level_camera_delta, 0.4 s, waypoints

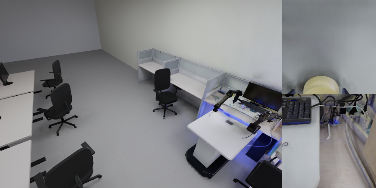R 1907 1382 1489, 81 34 49, 52 0 -86, 69. L 1793 1498 2041, -2 100 -1, -72 -2 -69, 41. Camera 1573, 0 54 84, 100 0 0

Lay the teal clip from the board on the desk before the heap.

R500500500500500500501 L475463489500545501501
